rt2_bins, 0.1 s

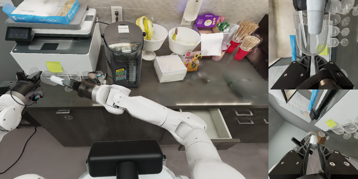R 434 264 249, 43 90 -10, 41 -30 -86, 13. L 489 390 243, 97 -12 -22, -22 0 -98, 7. Camera -5 1 756, 61 -6 -79, -5 -100 4

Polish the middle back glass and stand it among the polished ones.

0 129 128 128 131 136 126 255 126 128 129 128 128 128 255
